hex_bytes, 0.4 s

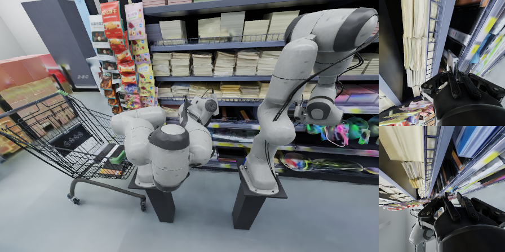R 506 524 804, -64 35 68, 24 94 -26, 35. L 41 513 918, -15 52 84, 10 85 -51, 14. Camera 689, -3 58 81, 100 6 0

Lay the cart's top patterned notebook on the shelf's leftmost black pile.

8008008008008008009967FB7DC88884483F831FFE
